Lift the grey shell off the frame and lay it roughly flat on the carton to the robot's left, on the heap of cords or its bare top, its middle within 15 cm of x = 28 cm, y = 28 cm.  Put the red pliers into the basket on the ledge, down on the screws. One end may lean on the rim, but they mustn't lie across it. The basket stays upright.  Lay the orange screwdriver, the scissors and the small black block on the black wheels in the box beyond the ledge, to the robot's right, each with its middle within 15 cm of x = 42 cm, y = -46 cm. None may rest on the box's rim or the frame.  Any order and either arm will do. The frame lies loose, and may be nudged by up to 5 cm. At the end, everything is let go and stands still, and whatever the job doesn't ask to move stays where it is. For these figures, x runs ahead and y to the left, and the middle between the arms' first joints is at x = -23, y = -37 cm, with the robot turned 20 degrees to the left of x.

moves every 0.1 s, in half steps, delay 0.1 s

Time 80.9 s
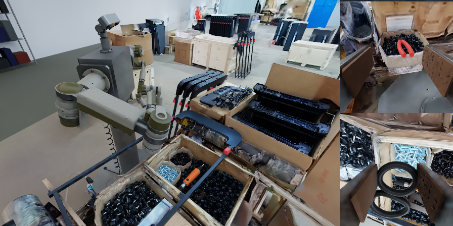C535 R480673418494595468563528572042 L475705499551546427419497441060

R524486495497500492490
R524486495497500492490
R523486493499500492490
R525486493497498492490
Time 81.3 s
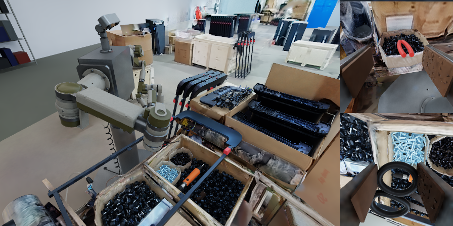C535 R485670417499594466565526572042 L475705499551546427419497441060

R523486493497498494490
R520488496499500494490
R551470484494500485490
R580452475491496477490
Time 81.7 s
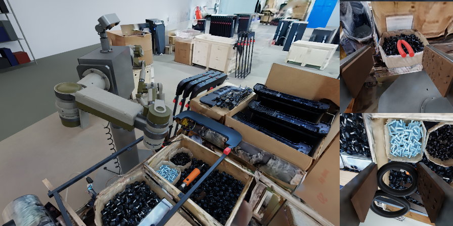C535 R491667415506593464565524572042 L475705499551546427419497441060

R551470486494498485490
R512492497
hold
hold
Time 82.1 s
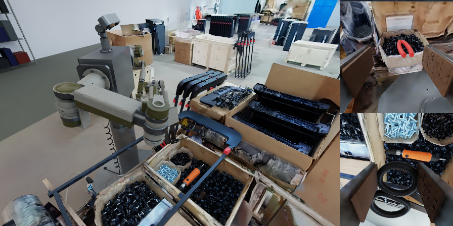C535 R500661412514591461567520572042 L475705499551546427419497441060

hold
R508508503502500502490
R532532512508502503490
R561562519516506502490
R586588516518508502490
R609610502518508500490
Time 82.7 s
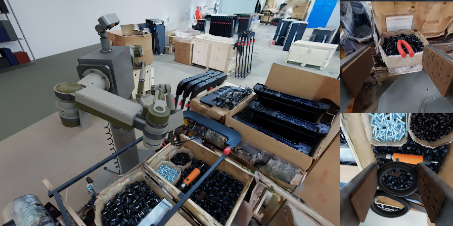C535 R509671416513594469568515572042 L475705499551546427419497441060

R620628478516506498490
R621640448509504495490
R610642423503502492490
R590634407497498492490
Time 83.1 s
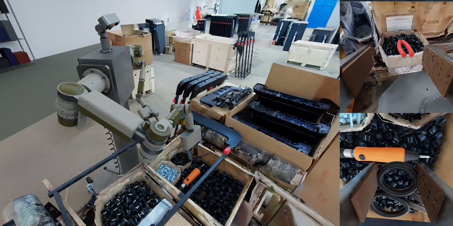C535 R536698410516596479570504572042 L475705499551546427419497441060

R565618402493496495490
R541590417494496497490
R520552447496498496490
R503522477
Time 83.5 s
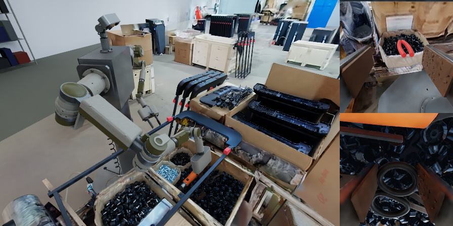C535 R550720392521595476568504573042 L475705499551546427419497441060

R500504496
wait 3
R500502500
R500504500
R500506500
R500506500
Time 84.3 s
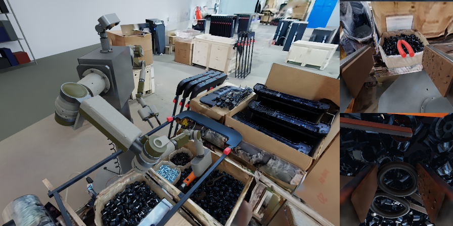C535 R550721391521595475568504573042 L475705499551546427419497441060

R500504500
R500504500
R500506502
R500506502
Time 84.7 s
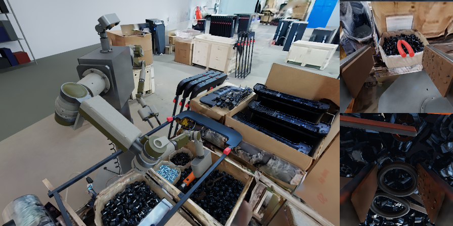C535 R550722390521594475568504573042 L475705499551546427419497441060

R500504500
R500500500
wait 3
R500498500
R500494500
R500496500500500500514
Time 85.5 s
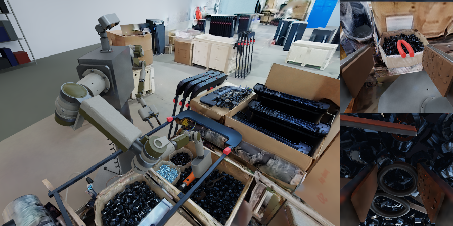C535 R550723390521594475568504573042 L475705499551546427419497441060

R500500500500500500514
R500500500500500500509
hold
hold
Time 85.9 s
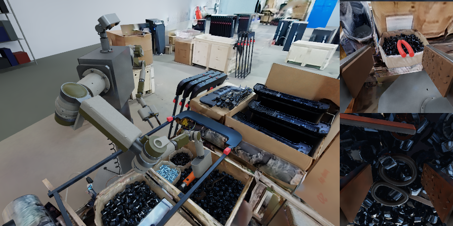C535 R550722390521594475568504573057 L475705499551546427419497441060

hold
R493462509
R484422520
R492406515
R499406506
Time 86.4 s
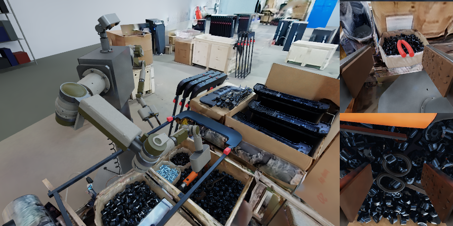C535 R548712394521595475568504573057 L475705499551546427419497441060

R500406502
R500404502
R502402502
R502404502
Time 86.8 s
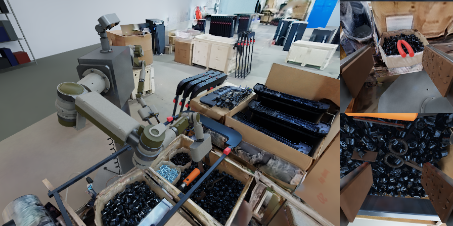C535 R547692394521595475568504574057 L475705499551546427419497441060

R502402504500500498504
R502402502
R500446500
R504482500
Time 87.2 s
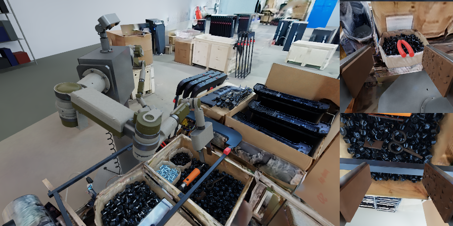C535 R546674395521594475568504574060 L475705499551546427419497441060

hold
hold
hold
hold
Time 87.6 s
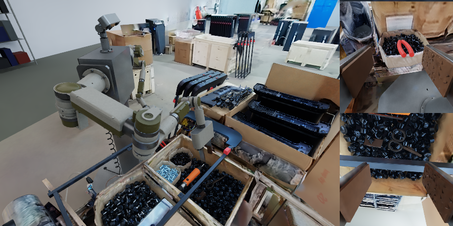C535 R546673395522594475568504574060 L475705499551546427419497441060

hold
hold
hold
hold
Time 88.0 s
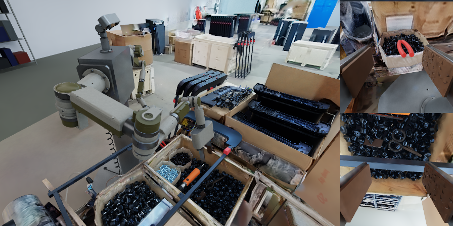C535 R546673395522594475568504574060 L475705499551546427419497441060

hold
hold
hold
hold
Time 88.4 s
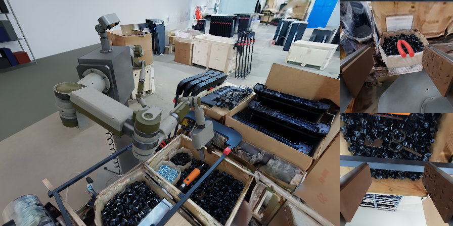C535 R546673395522594475568504574060 L475705499551546427419497441060

done
